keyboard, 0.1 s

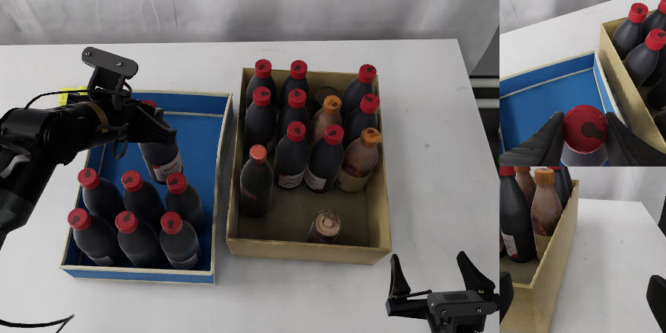R 290 699 190, -4 26 97, 100 -2 5, 100. L -153 575 390, 31 72 63, 91 -3 -41, 30. Camera 865, 1 89 46, 100 -1 0

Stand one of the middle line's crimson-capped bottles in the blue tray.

L> a13 f7 s2 q2 x30
